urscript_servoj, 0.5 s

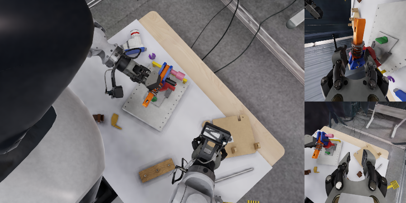R joints -107 -30 71 -125 -47 16 11, 373 -203 249, 80 38 -47, 42 -91 -1, 35. L joints 24 -51 32 -81 121 32 5, 354 52 147, 30 -88 -38, -14 35 -93, 47. Camera 142 -192 1115, 17 20 -96, 76 -65 0
servoj([-1.8702, -0.5150, 1.2438, -2.1873, -0.8160, 0.2837, 0.1948]) # right
rq_move(180) # right
servoj([0.4109, -0.8924, 0.5671, -1.4153, 2.1155, 0.5672, 0.0816]) # left
rq_move(156) # left

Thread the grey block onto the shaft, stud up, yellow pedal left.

servoj([0.6039, -0.8753, 0.4668, -1.2326, 1.6133, 0.8459, 0.6449]) # left
rq_move(166) # left
